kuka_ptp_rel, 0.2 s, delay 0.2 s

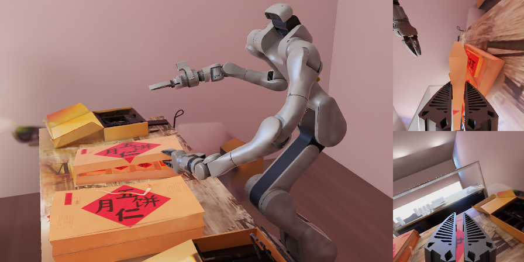R joints -99 -8 50 -144 65 -29 -2, 431 -500 355, 96 -18 -20, -24 -89 -38, 21. L joints 19 28 73 -68 60 -27 24, 463 -190 106, 26 -95 -18, -7 16 -98, 38. Base. Camera 983 1627 919, -33 -88 -34, -94 35 0

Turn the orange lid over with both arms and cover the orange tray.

R: GRIP(22.0)
L: PTP_REL {A1 -0.11, A2 -2.32, A3 0.64, A4 5.49, A5 0.04, A6 -1.74, A7 4.45}
L: GRIP(0.0)
